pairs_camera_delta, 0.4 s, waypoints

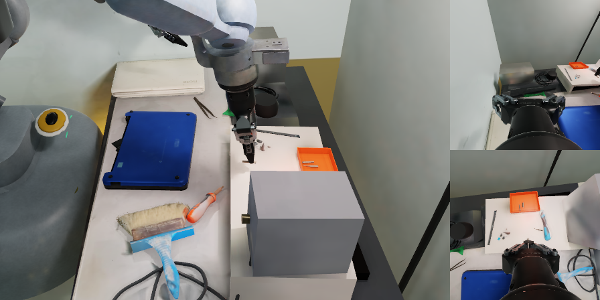R 52 18 845, 16 76 62, -5 64 -77, 3. L -87 -289 1111, 81 49 32, -9 64 -76, 103. Camera 656, 0 -77 -64

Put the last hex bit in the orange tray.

R: position x=+73 y=+0 z=-5 rotation rx=+1.2 ry=-14.1 rz=-15.3 grip=-3
